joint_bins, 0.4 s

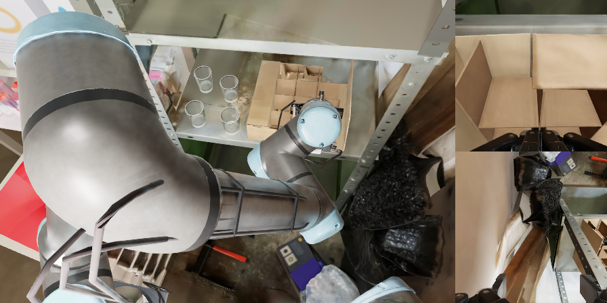R joints 44 -127 110 -95 -69 -42, 376 -370 425, 50 0 -87, 0 100 0, 87. L joints 35 -59 113 -175 -57 -45, 599 -64 68, 69 -3 -72, 3 100 -2, 3. Camera 72 -1 751, 46 19 -87, 20 -97 -11

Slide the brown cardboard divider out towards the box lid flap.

128 128 128 128 128 128 255 127 129 127 129 128 127 0
